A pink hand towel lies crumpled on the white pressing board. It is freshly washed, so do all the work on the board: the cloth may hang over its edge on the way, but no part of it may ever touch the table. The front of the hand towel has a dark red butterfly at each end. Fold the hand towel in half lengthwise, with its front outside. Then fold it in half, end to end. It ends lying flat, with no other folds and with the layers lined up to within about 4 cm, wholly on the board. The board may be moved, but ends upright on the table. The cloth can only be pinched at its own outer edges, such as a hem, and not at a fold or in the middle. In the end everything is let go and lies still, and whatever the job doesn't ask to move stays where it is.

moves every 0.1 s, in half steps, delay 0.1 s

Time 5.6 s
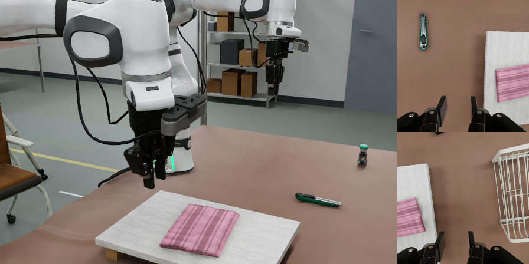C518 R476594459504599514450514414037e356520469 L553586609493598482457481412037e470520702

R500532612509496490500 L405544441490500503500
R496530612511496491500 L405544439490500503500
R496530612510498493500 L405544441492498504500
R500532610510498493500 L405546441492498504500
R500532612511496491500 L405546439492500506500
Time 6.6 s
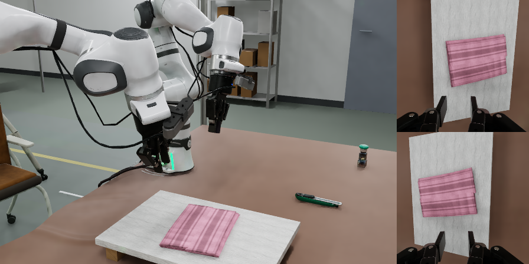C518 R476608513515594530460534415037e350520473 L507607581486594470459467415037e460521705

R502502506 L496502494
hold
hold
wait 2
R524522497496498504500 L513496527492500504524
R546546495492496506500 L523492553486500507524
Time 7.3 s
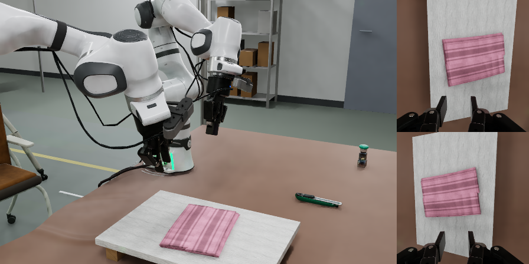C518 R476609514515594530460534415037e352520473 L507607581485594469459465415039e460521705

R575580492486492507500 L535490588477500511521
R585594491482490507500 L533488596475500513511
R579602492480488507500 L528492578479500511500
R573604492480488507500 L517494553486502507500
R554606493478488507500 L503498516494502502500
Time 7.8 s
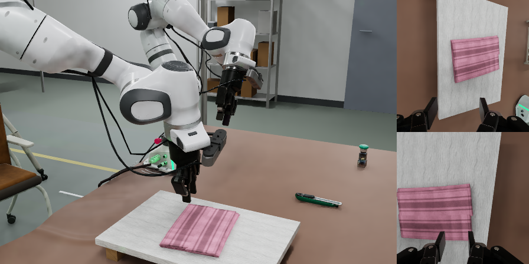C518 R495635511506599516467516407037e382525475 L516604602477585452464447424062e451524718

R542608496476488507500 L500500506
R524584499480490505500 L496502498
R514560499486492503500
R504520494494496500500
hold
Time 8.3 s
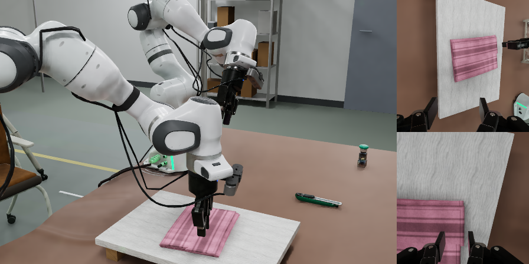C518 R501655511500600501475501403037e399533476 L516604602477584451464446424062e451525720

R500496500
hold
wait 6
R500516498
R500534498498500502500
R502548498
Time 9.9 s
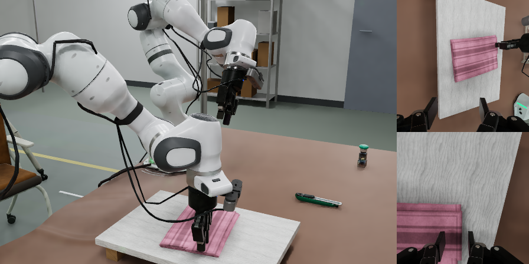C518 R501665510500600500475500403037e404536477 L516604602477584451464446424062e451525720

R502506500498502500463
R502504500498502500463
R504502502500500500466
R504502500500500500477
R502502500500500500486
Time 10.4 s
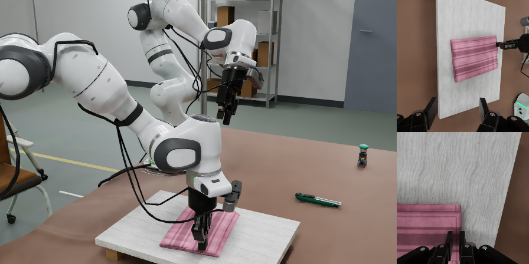C518 R501666510500600500474500403011e404536478 L516604602477584451464446424062e451525720

R500502502500500500489
R500500502500500500489
R502500500500500500489
R500500500
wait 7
R502468504
R504438508
R505400516500500498490
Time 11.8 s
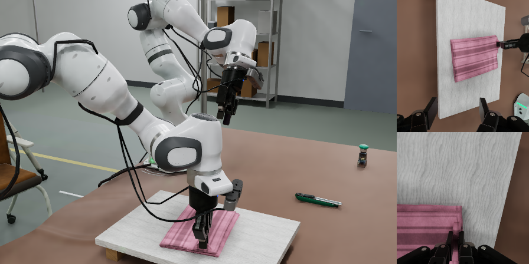C518 R502660511501600499474499403012e403535478 L516604602477584451464446424062e451525720

R505390522500502496490
R501436516
R498484506
R500516500
R504506500
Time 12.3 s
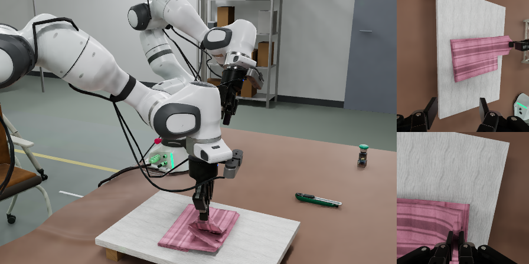C518 R502647514502600499473500404012e397531478 L516604602477584451464446424062e451525720

R502494502
hold
hold
hold
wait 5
R505454514498500496490
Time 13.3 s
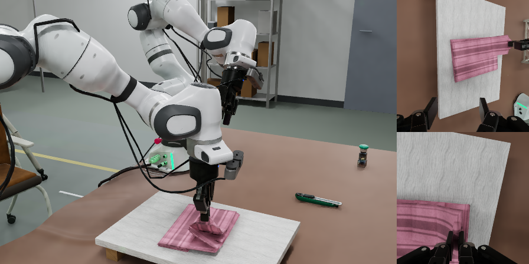C518 R502647514502600499473500404012e395531478 L516604602477584451464446424062e451525720

R512406531497502490490
R512378541493504482490
R510388541491506479490
R512406537489506475490
R516400537490506471490
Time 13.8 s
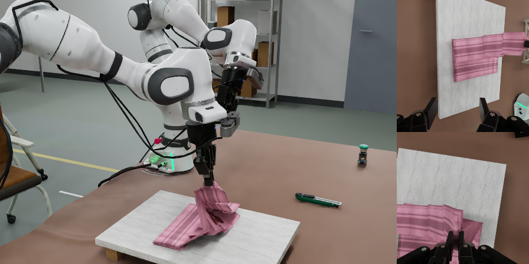C518 R507620524519598494470500404012e387527480 L516604602477584451464446424062e451525720

R514392537488508465490
R512392533486508463490
R513394527484508463490
R513390521484508463490
R509386511482508461490
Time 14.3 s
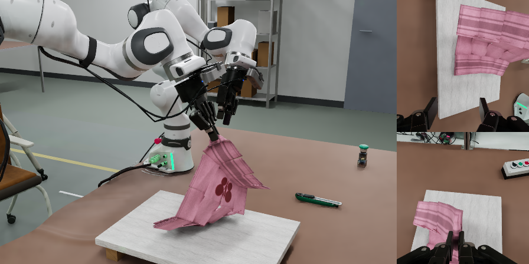C518 R511590533549585482465500406012e377524481 L516604602477584451464446424062e451525720

R506386506482508461490
R500388500484508465490
R500386498486508467490
R502384496488508471490
R500386496487506475490
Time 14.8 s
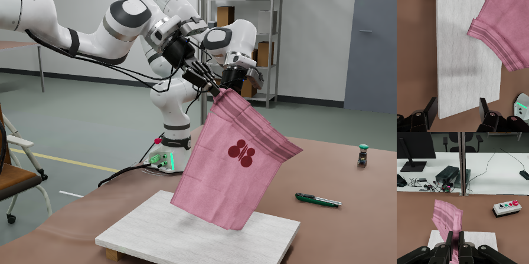C518 R512559535571562468459500409012e371522481 L516604602477584451464446424062e451525720

R500384496491504483490
R500384496495504488490
R500386498496502494490
R502390502496502496490
R504416502
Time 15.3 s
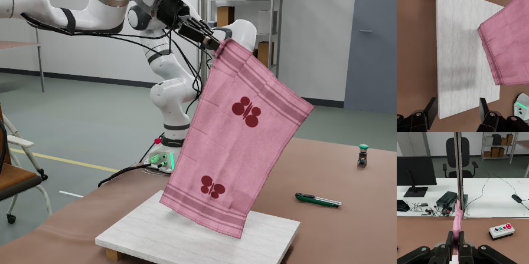C518 R512529534577553464457500410012e371522482 L516604602477584451464446424062e451525720

R502438500
R502474500
R500490498
hold
hold
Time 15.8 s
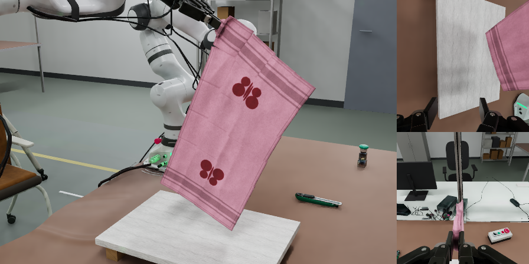C518 R512522534576553463457499410012e374523484 L516604602477584451464446424062e451525720

R498496498
R498496498
hold
hold
hold
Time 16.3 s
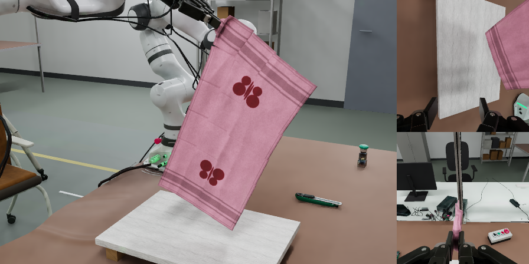C518 R512522534576553463457499410012e374523484 L516604602477584451464446424062e451525720

hold
hold
hold
hold
hold
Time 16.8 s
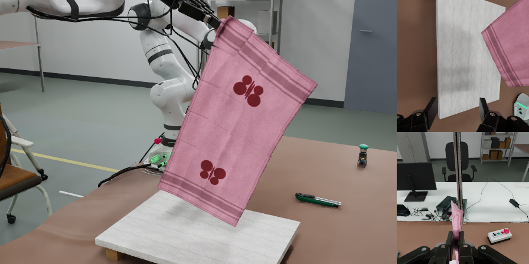C518 R512522534576553463457499410012e374523484 L516604602477584451464446424062e451525720

hold
hold
hold
hold
hold
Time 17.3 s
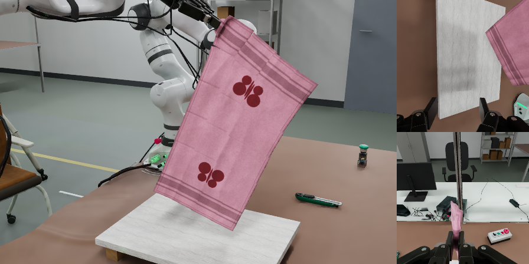C518 R512522534576553463457499410012e374523484 L516604602477584451464446424062e451525720

hold
hold
hold
hold
hold
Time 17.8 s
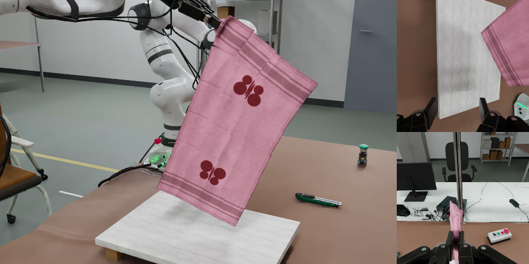C518 R512522534576553463457499410012e374523484 L516604602477584451464446424062e451525720

hold
hold
hold
hold
hold
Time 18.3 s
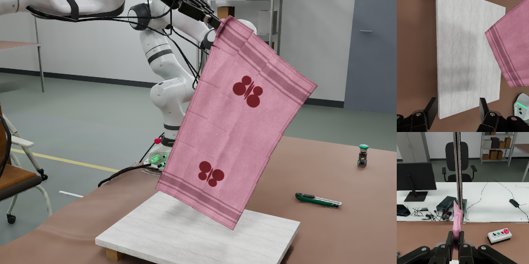C518 R512522534576553463457499410012e374523484 L516604602477584451464446424062e451525720

hold
hold
hold
hold
hold
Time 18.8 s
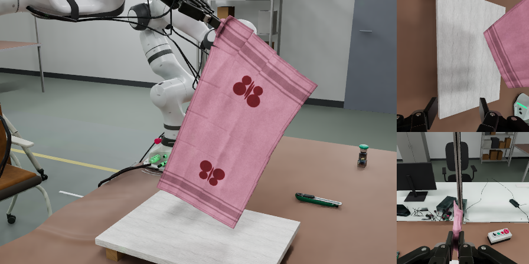C518 R512522534576553463457499410012e374523484 L516604602477584451464446424062e451525720

hold
hold
hold
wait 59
L475506485501496490500
L450512467501490480500
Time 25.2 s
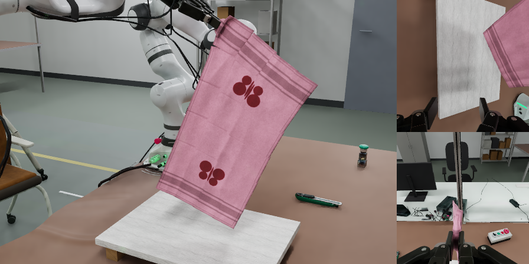C518 R512522534576553463457499410012e374523484 L515605601478585451463447424062e448526721

L417520449502482464500
L405526443500480458500
L401528436502478456500
L407528437502478456500
L416524433505478454500
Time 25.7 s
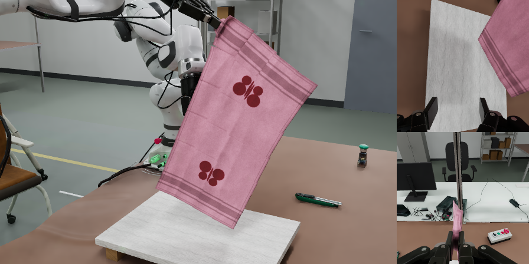C518 R512522534576553463457499410012e374523484 L490610586517586452460462417062e430537722

L416524429503476454500
L424526420503474450500
L431528414505474448500
L439530406505472446500
L441526401505472444500
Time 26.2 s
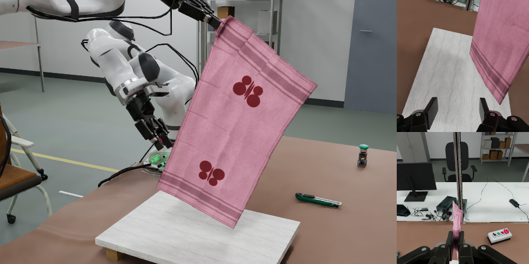C518 R512522534576553463457499410012e374523484 L469617564563568463465482408062e406561705

L447526403505474444500
L447526403505474448500
L462516426502480462500
L475512447502484472500
L493504478501492488500
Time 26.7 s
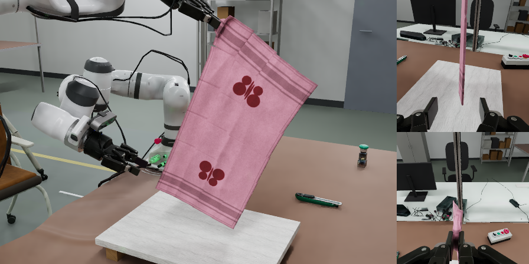C518 R512522534576553463457499410012e374523484 L457623543591536479479496402062e397591681

L498504496
L506502504
L504504502
L504506500
L504504500
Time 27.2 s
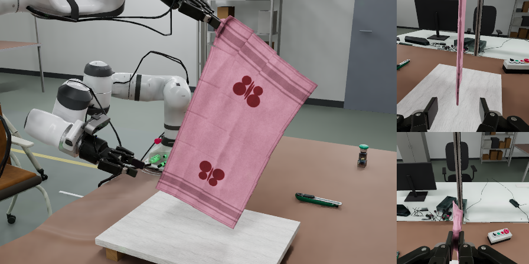C518 R512522534576553463457499410012e374523484 L457623543592535480480496402062e398593677

L502502500
hold
hold
L528512498502502500491
L554522497502502498491
L566526494500502498481
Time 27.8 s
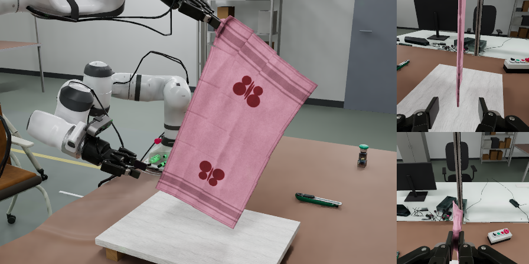C518 R512522534576553463457499410011e374523484 L463626543592535480480497402052e398593676

L552522493500502500487e504490492
L537514492500502500490e507480490
L537510492
L520506495
L504506498
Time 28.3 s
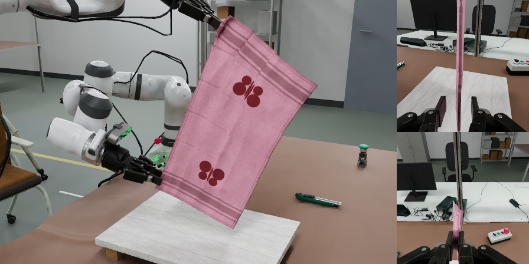C518 R512522534576553463457499410011e374523484 L473630541592534479479498402039e399592674

L494498502500500500460
L498498502500500500460
L502498500500500500464
L502500500500500500474
L500500500500500500485
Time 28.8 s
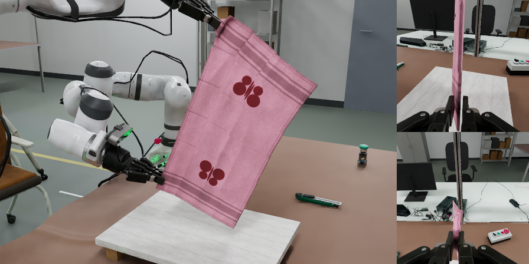C518 R512522534576553463457499410011e374523484 L473630541592534479479497402013e399592674

L500500500500500500488
L500500500500500500488
L500500500500500500488
hold
hold
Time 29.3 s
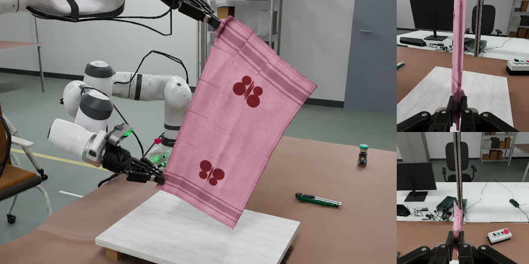C518 R512522534576553463457499410011e374523484 L473630541592534479479497402013e399592674

hold
hold
hold
hold
hold
hold
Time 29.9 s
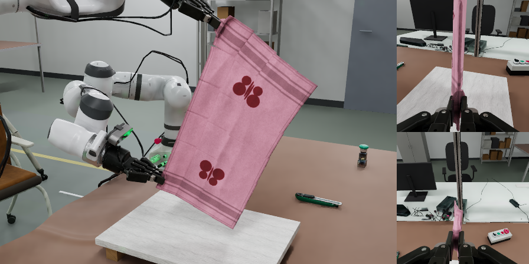C518 R512522534576553463457499410011e374523484 L473630541592534479479497402012e399592674

hold
hold
hold
R499500490500500504490 L472484498502502508490
R495500480501500510490 L444468497503504516490
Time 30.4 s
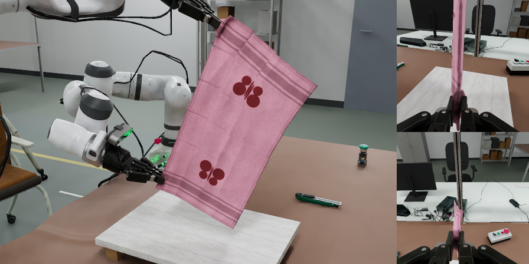C518 R512522534576553463457499410011e374523484 L471629540591535478478497403012e400589675

R494500464503502516490 L408446497507508526490
R492500458503504520490 L396438496506508530490
R493514446503504524490 L390436490506510534490
R497524440505502526490 L393434486508510535490
R500544420505502526490 L397434478510512539490
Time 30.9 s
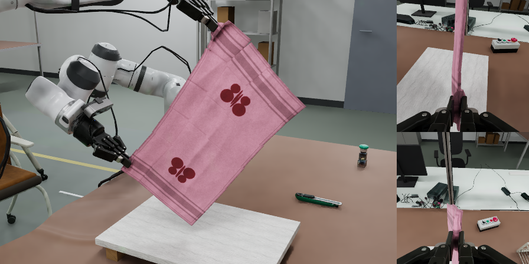C518 R510525521563568462455493411011e375523482 L444613538574561473470494405012e405571676

R499556408504504528490 L399436472510514543490
R497576404504504528490 L418446467510514545490
R501584406505502526490 L434456466510512541490
R507594412505502524490 L454470465508512537490
R511596416505502524490 L464476466508512537490
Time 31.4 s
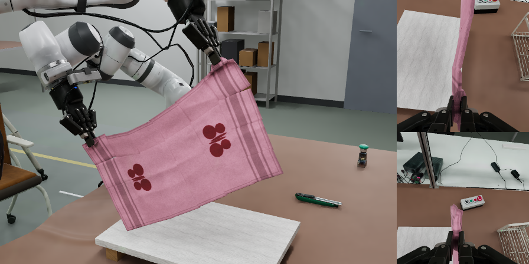C518 R510545495543583463454485413011e376523477 L424598530542586471462488408012e418557668

R516600425505502522490 L478486471508512537490
R522604429505502520490 L486488471508512535490
R525610439503502520490 L494500470506512532490
R529612448503502520490 L500508470506512530490
R534614458503502518490 L512512473506512530490
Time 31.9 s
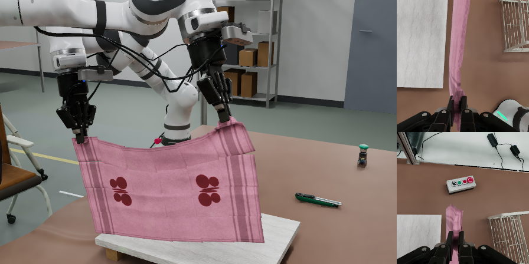C518 R514571477525590465455478413011e381524474 L422595523513595473459481411012e429552659

R536614462503502518490 L518516473504510528490
R536610470503502516490 L517526477505508524490
R535606478503502514490 L515536479505508522490
R528590502504500506490 L512556501505506512490
R521578523506500498490 L515570521506504502490
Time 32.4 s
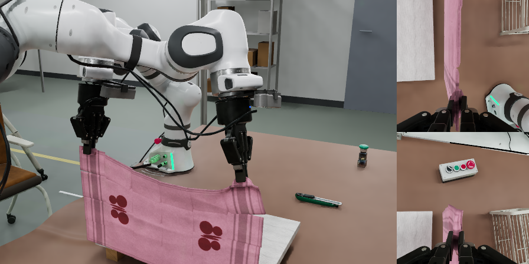C518 R523603469510594467457474414011e396531474 L429603517489597478457476413012e438550654

R527546562515500491490 L517554561512502493490
R539524582521500489490 L537526586521502489490
R551516595525500487490 L554510607525502487490
R553524597525502489490 L556518609525504487490e483472549
R551540591523504489490 L550542607515504491490e478466567
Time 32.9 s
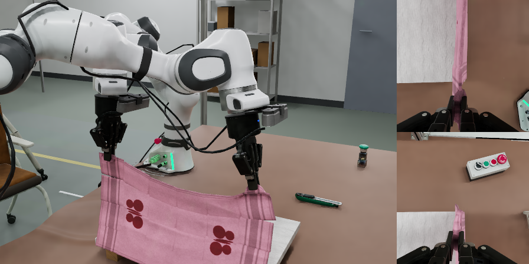C518 R533612490520597485455495411011e403535475 L439612539498600496454496411012e436544663

R551546585519504491490 L550548601506504496490
R552556581517504491490 L559558599500506500490
R552558579515504491490 L557558597500506500490
R550560577514504493490 L553560593502504498490
R550560579514504493490 L551560591502504498490
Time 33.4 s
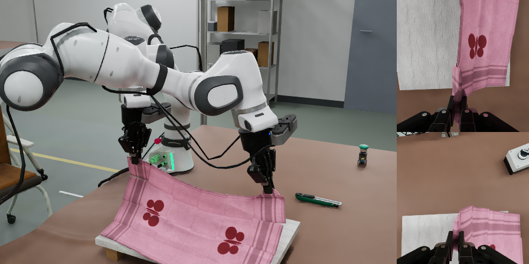C518 R544625510527596498451511413011e412543479 L452625562500600500451500413012e436535679

R552566579512502493490 L551564587
R550572579508502494490 L551570585500502500490e491492546
R542586566 L540584570e487500523
R539594554496500500490 L531592552
R528576534494500502490 L518576533
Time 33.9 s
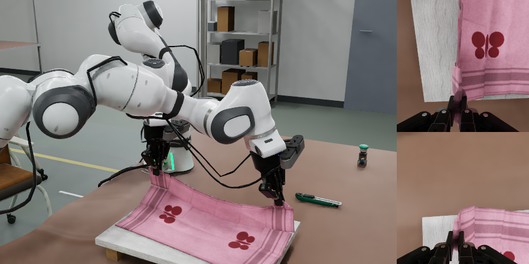C518 R556648530531595504451520415011e424560486 L465647585501600502450502414012e436531689

R521554525494500502490 L515556521
R510516509 L506520504
R502506500 L502506500
R498506498500500502526 L498498496500502500525
R498506498500500502526 L498498498500500500525
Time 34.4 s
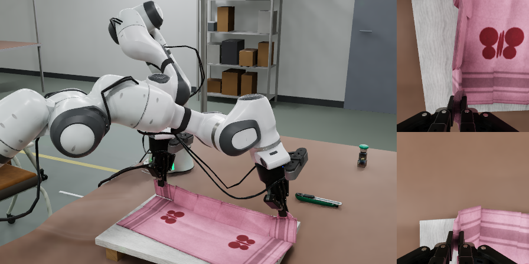C518 R559654533530595502450517415012e428570490 L467654588501600501449502414013e437531688

R498506500500500502525 L500498500500500500524
R500502504500500500516 L502498500500500500515
R500502502500500500507 L500500500500500500505
hold
hold
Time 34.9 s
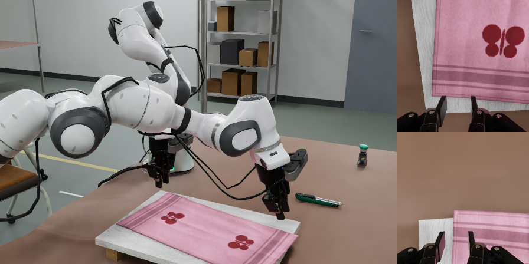C518 R559654533529596502450517415037e428570490 L467654588501600501449502414037e437531688

hold
hold
hold
hold
hold
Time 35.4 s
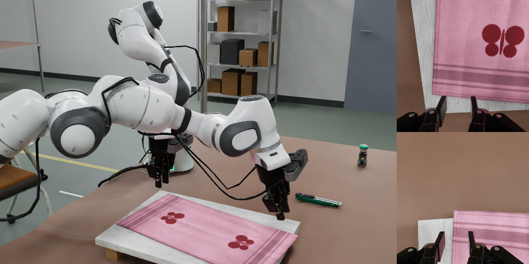C518 R559655533529596502450517415038e428569489 L467654588501600501449502414037e436531688

R494476492498500502500 L496476492
R489452483496500504500 L491452481498500502500
R469446454495500510500 L474448455
R452464433497500514500 L465464438
R439500408499500516500 L455492413500502500500
R431514404501500518500 L451508401
